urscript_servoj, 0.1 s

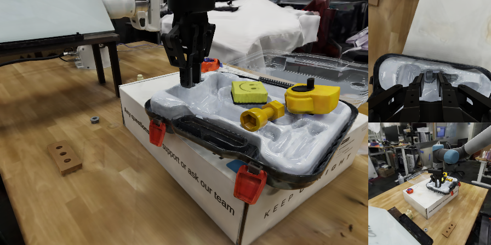R joints -207 -75 109 -124 -90 -123, 539 -125 183, 0 0 -100, 99 11 0, 22. Camera 208 -388 331, 66 56 -51, 64 -77 -1
servoj([-3.6153, -1.3032, 1.8984, -2.1663, -1.5691, -2.1502])
rq_move(188)

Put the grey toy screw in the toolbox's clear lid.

servoj([-3.6153, -1.3032, 1.8963, -2.1614, -1.5689, -2.1500])
rq_move(255)
